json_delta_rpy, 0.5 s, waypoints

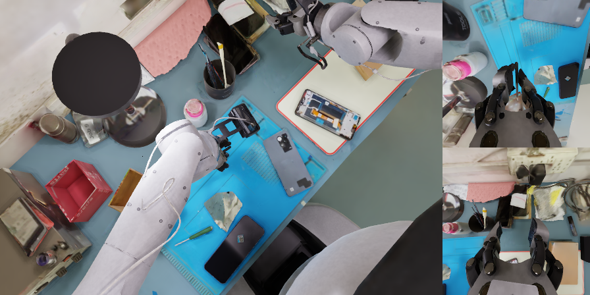R 506 -359 224, 76 0 -65, 0 -100 0, 58. L 373 -54 118, -6 -30 -95, -98 19 0, 5. Camera 271 45 998, 12 -12 -99, -69 -72 0

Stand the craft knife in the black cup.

{"right": {"position": {"x": -0.1, "y": 0.3, "z": -0.1}, "rotation": {"roll": 0.1, "pitch": -0.4, "yaw": 0.3}, "grip": 0.49}, "left": {"position": {"x": 58.2, "y": -69.4, "z": 90.0}, "rotation": {"roll": -19.9, "pitch": 3.6, "yaw": 28.4}, "grip": 0.00}}
